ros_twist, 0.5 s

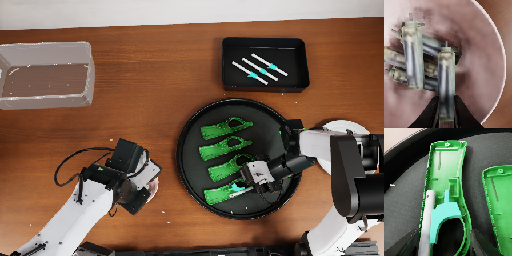R 195 -121 21, -22 73 -64, 96 29 0, 43. L 172 174 49, 5 -9 -99, -64 -77 4, 13. Camera 21 28 897, 37 -1 -93, -4 -100 0

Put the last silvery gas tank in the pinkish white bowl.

right_twist: {linear: {x: 0.000, y: 0.000, z: 0.000}, angular: {x: 0.00, y: 0.00, z: 0.00}}
right_gripper: {position: 0.039}
left_twist: {linear: {x: 0.000, y: -0.001, z: 0.000}, angular: {x: 0.00, y: 0.00, z: 0.00}}
left_gripper: {position: 0.006}
